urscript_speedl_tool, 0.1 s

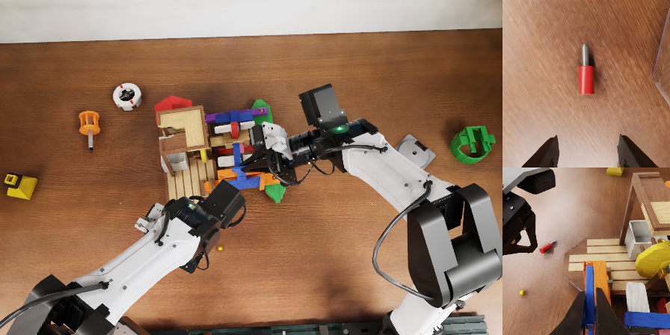R -5 752 305, -87 48 -13, -15 1 99, 6. L -129 848 173, -24 96 12, 46 0 89, 39. Camera 914, 0 93 37, 100 0 0

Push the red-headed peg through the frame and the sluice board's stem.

speedl(in_tool([0.000, 0.000, 0.000, 0.00, 0.00, 0.00]), a=5) # right
rq_move(246) # right
speedl(in_tool([-0.004, 0.003, 0.001, 0.00, 0.00, 0.00]), a=5) # left
rq_move(152) # left
